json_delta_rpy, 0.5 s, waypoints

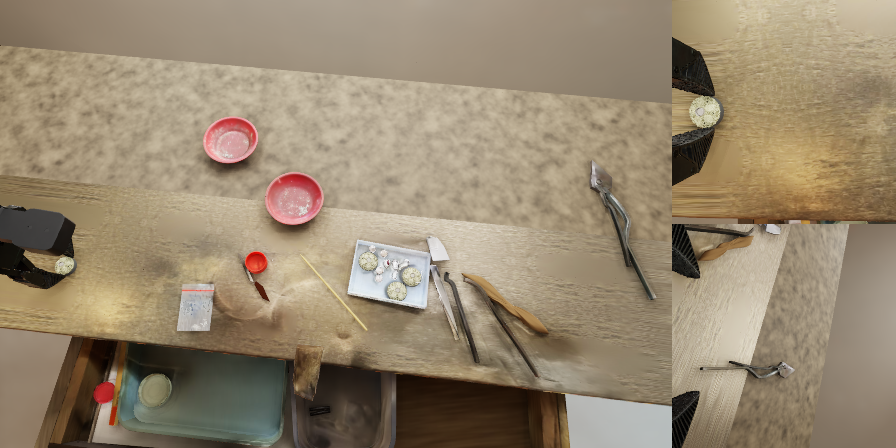R 261 -437 167, 74 32 -59, 37 -93 -3, 95. L 308 505 16, 0 0 -100, -100 4 0, 31. Camera 172 39 654, 37 4 -93, 10 -99 0

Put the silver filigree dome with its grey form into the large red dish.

{"left": {"position": {"x": 0.3, "y": -0.1, "z": 25.4}, "rotation": {"roll": 0.1, "pitch": 0.1, "yaw": 0.3}, "grip": 0.00}}
